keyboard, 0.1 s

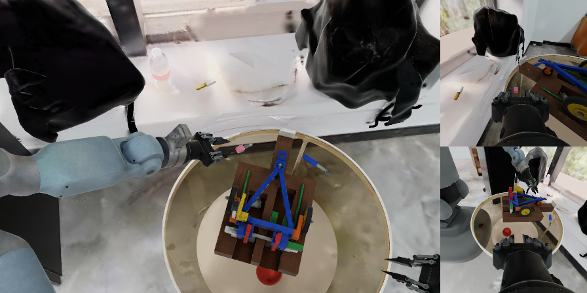R 377 1019 151, -64 70 32, 37 -9 92, 25. L 26 1112 485, 69 64 34, 44 1 -90, 32. Camera 1232, 0 92 40, 100 0 0

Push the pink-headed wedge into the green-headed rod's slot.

L> a1 f2 w1 x1
